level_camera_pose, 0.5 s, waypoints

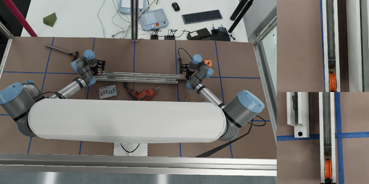R 463 1558 758, 0 100 0, 5 0 100, 13. L -345 1559 791, 0 100 0, -8 0 -100, 13. Camera 1598, 2 93 36, 100 -2 0
R616889439500600500505500600013 L414890448500600500492500400013

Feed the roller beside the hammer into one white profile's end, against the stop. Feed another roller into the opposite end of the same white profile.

R617889439500600500505500600000 L416889447500600500492500400000
